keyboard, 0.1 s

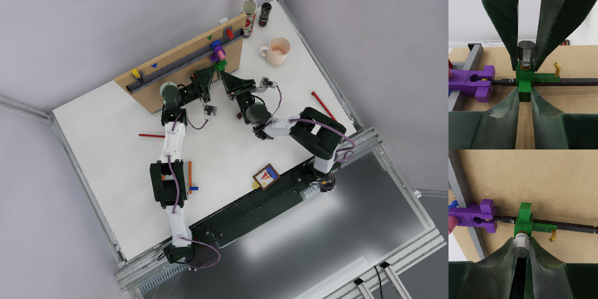R 8 778 365, -35 -14 93, -4 99 14, 18. L -36 777 378, 88 0 47, -1 100 0, 14. Camera 958, 1 99 12, 100 -1 0

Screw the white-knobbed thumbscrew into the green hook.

R> i2 l3 x18 L> a1 f1 w1 k1 q1 x14
